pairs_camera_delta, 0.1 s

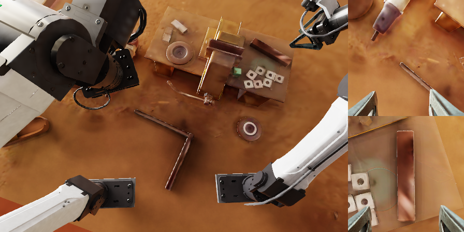R 393 -248 516, -36 0 93, 60 -76 23, 65. L -134 -88 383, -14 -13 98, 95 -30 10, 49. Camera 650, 1 -27 -96

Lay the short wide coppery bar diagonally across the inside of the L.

R: position x=+0 y=+0 z=+0 rotation rx=+0.0 ry=-0.1 rz=+0.0 grip=+1 | L: position x=+6 y=-7 z=+0 rotation rx=-0.5 ry=+0.5 rz=+1.4 grip=+1
